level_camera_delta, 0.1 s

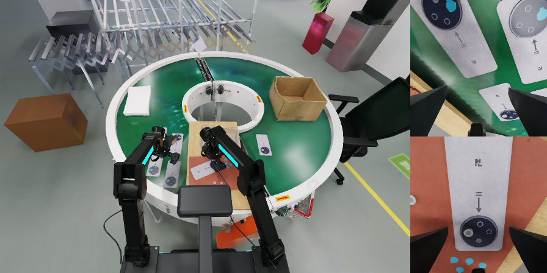R 63 839 520, 4 100 2, -44 0 90, 83. L -171 843 556, 22 94 26, -88 7 47, 83. Camera 922, 2 76 64, 100 -2 0

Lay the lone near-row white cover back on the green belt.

R500500500500500500501 L480501521495487502501
